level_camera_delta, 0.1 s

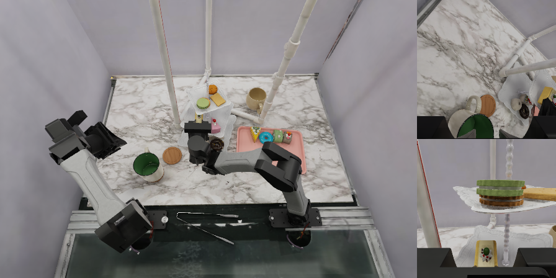R -39 793 521, 0 0 100, 100 3 0, 22. L -307 718 373, 22 69 69, 77 -56 32, 32. Camera 961, 0 87 49, 100 0 0

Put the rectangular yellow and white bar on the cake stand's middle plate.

R500500500500500500495 L500500500500500500501
